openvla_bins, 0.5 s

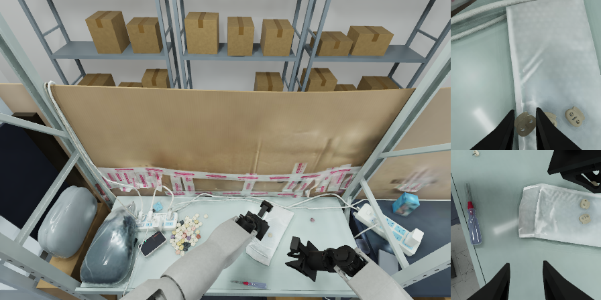R 228 390 789, -61 33 72, 41 -64 65, 30. L 150 317 948, 41 25 88, 74 47 -48, 19. Base. Camera 944, 1 -71 -71

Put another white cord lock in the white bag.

128 128 128 128 128 128 86 169 122 148 131 150 144 41 128 128 128
